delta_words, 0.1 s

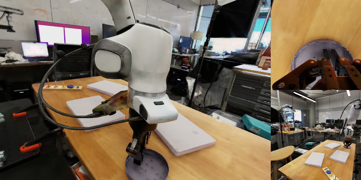R 36 318 310, 0 100 0, 40 0 92, 7. Camera 333, 3 34 94, 100 -8 0

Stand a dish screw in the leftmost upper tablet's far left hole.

R right 0 close 7
